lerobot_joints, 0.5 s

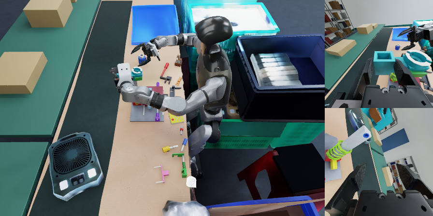R joints -20 -64 4 -16 7 -3 26, 350 -141 233, 78 61 -16, 40 -28 87, 68. L joints -89 45 -44 42 -50 20 -64, 405 24 288, 28 -92 -27, -96 -26 -11, 42. Camera 260 737 948, -3 -61 -79, -100 5 0
{"right_j1.pos": -20.3, "right_j2.pos": -64.1, "right_j3.pos": 3.5, "right_j4.pos": -16.2, "right_j5.pos": 7.5, "right_j6.pos": -3.3, "right_j7.pos": 25.9, "right_grip.pos": 83, "left_j1.pos": -88.5, "left_j2.pos": 45.2, "left_j3.pos": -43.7, "left_j4.pos": 41.5, "left_j5.pos": -49.8, "left_j6.pos": 19.6, "left_j7.pos": -64.0, "left_grip.pos": 51}

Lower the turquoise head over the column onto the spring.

{"right_j1.pos": -20.3, "right_j2.pos": -64.1, "right_j3.pos": 3.5, "right_j4.pos": -16.2, "right_j5.pos": 7.5, "right_j6.pos": -3.3, "right_j7.pos": 25.9, "right_grip.pos": 84, "left_j1.pos": -94.5, "left_j2.pos": 40.1, "left_j3.pos": -44.8, "left_j4.pos": 47.7, "left_j5.pos": -49.7, "left_j6.pos": 21.5, "left_j7.pos": -71.3, "left_grip.pos": 0}
